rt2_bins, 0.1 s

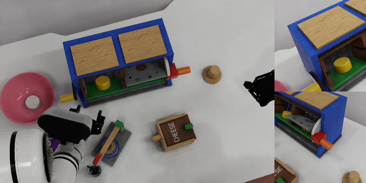R 340 -268 173, 51 43 -74, 65 -76 0, 0. L 401 123 128, 62 -30 -73, -51 -85 -9, 50. Camera 179 64 947, 28 -9 -96, -30 -95 0

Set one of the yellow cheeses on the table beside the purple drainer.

0 128 128 128 128 128 128 255 134 120 125 124 126 147 48
